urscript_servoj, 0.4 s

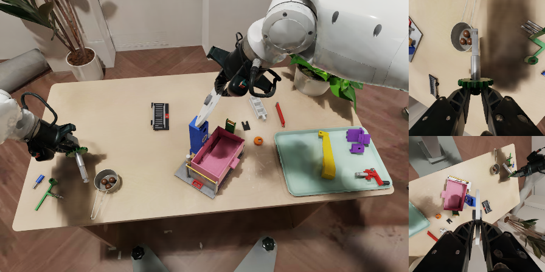R joints 44 -61 -41 -86 30 -26 52, 503 -46 354, 22 35 -91, 35 84 41, 8. L joints -16 -48 73 -50 36 -53 23, 512 398 103, 16 -30 -94, -25 91 -33, 16. Camera 83 16 816, 53 -2 -85, -5 -100 0
servoj([0.7741, -1.0704, -0.7186, -1.4962, 0.5289, -0.4494, 0.9100]) # right
rq_move(231) # right
servoj([-0.2741, -0.8435, 1.2670, -0.8739, 0.6274, -0.9257, 0.3965]) # left
rq_move(206) # left

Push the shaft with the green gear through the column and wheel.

servoj([0.8183, -1.0462, -0.7685, -1.5039, 0.5858, -0.4381, 1.0524]) # right
rq_move(255) # right
servoj([-0.2104, -0.8378, 1.1844, -0.8179, 0.5402, -0.9112, 0.5014]) # left
rq_move(255) # left
